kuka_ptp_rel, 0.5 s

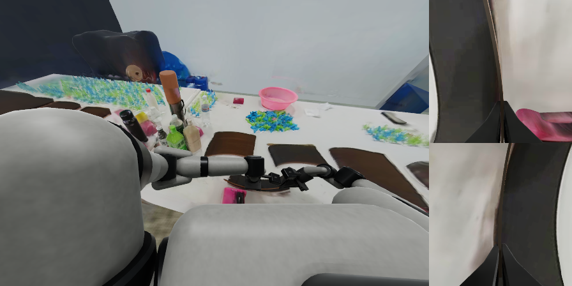R joints 35 74 21 -122 7 -10 -74, 335 -257 47, -9 58 -81, 99 14 -1, 3. L joints -36 10 -82 -102 -10 69 -44, 334 -116 47, -4 -18 -98, -98 18 0, 2. Torso joints 640. Base. Camera 63 61 632, 70 1 -72, 0 -100 -1

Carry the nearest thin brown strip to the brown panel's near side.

R: PTP_REL {A1 -19.36, A2 -8.83, A3 -17.96, A4 3.97, A5 -8.25, A6 3.73, A7 -2.93}
R: GRIP(0.0)
L: PTP_REL {A1 -3.86, A2 4.66, A3 4.50, A4 1.03, A5 0.71, A6 -5.54, A7 -3.36}
L: GRIP(0.0)
SET_base({forward 0.1, left 0.0, turn_left 0.13})
